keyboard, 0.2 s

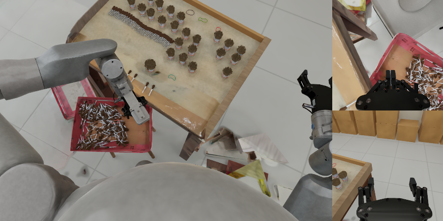R 438 593 297, 26 27 93, 96 -1 -27, 69. L -94 777 244, 25 91 -31, -85 5 -53, 2. Camera 791, 0 95 32, 100 0 0

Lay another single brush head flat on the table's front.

L> d10 r9 w4 i3 e8 j1 x2
